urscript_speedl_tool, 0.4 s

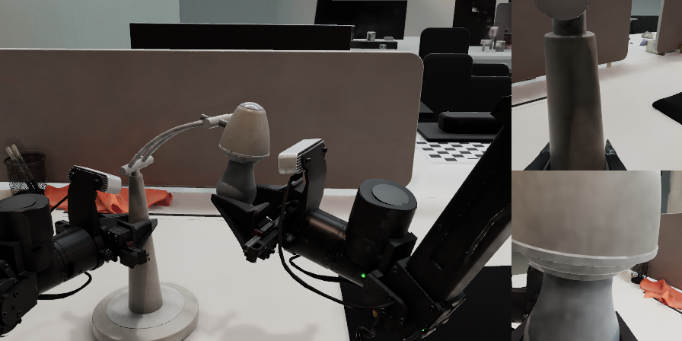R -28 244 597, -85 -24 48, 49 0 87, 48. L -162 321 686, 58 0 82, 82 0 -58, 31. Camera 483, 0 33 94, 100 0 0

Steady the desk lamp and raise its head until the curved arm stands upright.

speedl(in_tool([0.125, 0.005, 0.090, 0.00, -0.01, 0.01]), a=5) # right
rq_move(246) # right
speedl(in_tool([0.001, 0.007, 0.000, -0.03, 0.00, 0.02]), a=5) # left
rq_move(255) # left
